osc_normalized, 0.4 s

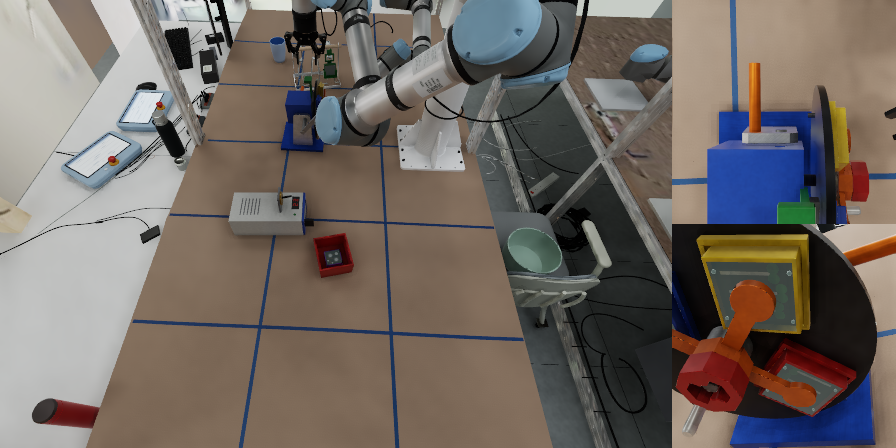R 362 -103 131, 71 38 -59, 14 -90 -42, 29. L 504 -40 355, 0 0 -100, -100 4 0, 60. Camera 377 1107 1048, 1 -55 -83, -100 -3 1

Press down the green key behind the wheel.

done
